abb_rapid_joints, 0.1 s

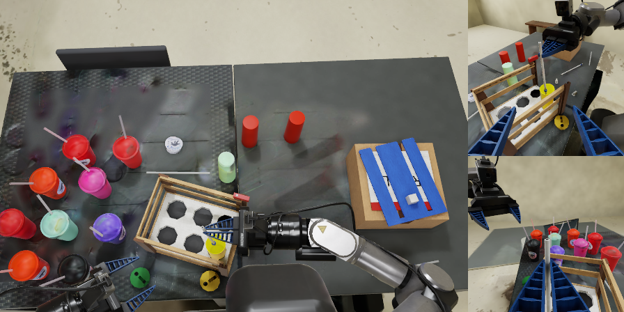R joints -30 -50 45 -118 59 -28 16, 286 93 300, 6 99 -9, 100 -6 -1, 6. L joints 49 41 45 -132 -46 -73 -11, 184 249 317, 50 -80 -34, -85 -53 0, 75. Camera 67 30 1308, 38 -1 -92, -3 -100 -1
T_ROB_R: MoveAbsJ [-30.3,-50.1,44.7,-118.1,58.5,-27.9,16.3], vmax, fine, tool0;
T_ROB_R: g_MoveTo 6.2;
T_ROB_L: MoveAbsJ [49.5,40.6,45.4,-132.4,-45.9,-73.1,-11.1], vmax, fine, tool0;
T_ROB_L: g_MoveTo 75.0;

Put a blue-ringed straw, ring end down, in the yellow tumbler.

T_ROB_R: MoveAbsJ [-24.6,-42.8,44.1,-108.1,56.8,-33.7,4.8], vmax, fine, tool0;
T_ROB_R: g_MoveTo 0.0;
T_ROB_L: g_MoveTo 75.9;
